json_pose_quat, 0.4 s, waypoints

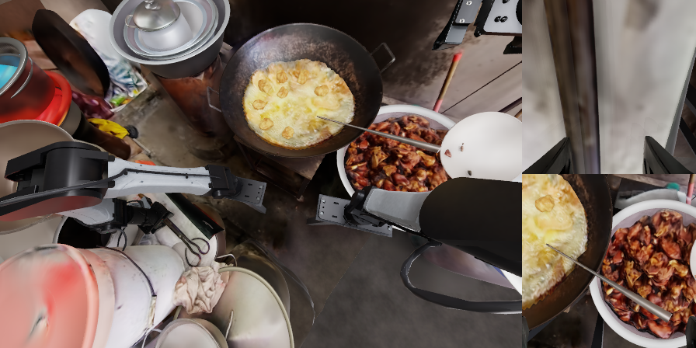R 272 -242 556, 49 -3 -87, -4 -100 1, 98. L -169 469 135, -2 -2 -100, 92 -39 -1, 46. Camera -84 4 798, 26 19 -95, 24 -96 -12
{"right": {"position": [0.272, -0.242, 0.556], "rotation": [0.009, 0.968, -0.016, 0.251], "gripper": 0.098}, "left": {"position": [-0.169, 0.469, 0.135], "rotation": [0.001, 0.834, 0.551, -0.014], "gripper": 0.046}}

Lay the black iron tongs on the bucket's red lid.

{"left": {"position": [-0.181, 0.485, 0.115], "rotation": [-0.013, 0.835, 0.550, -0.014], "gripper": 0.045}}
